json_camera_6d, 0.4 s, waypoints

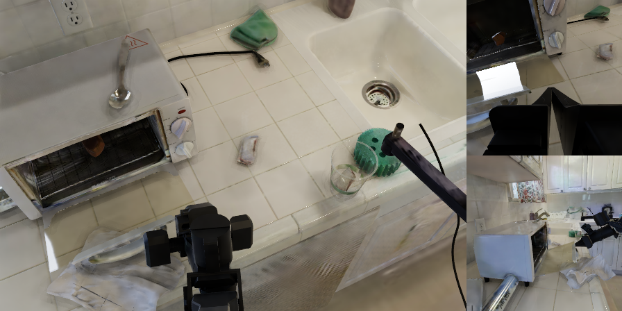R -80 118 819, -31 -42 86, 95 -13 28, 0. Camera 808, -2 -56 -82
{"arm": {"position": [-0.080, 0.118, 0.819], "rotation": [0.003, -0.900, -0.436, 0.952, -0.130, 0.276], "gripper": 0.000}}

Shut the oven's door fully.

{"arm": {"position": [-0.103, 0.039, 0.786], "rotation": [-0.122, -0.776, -0.618, 0.944, -0.283, 0.169], "gripper": 0.000}}
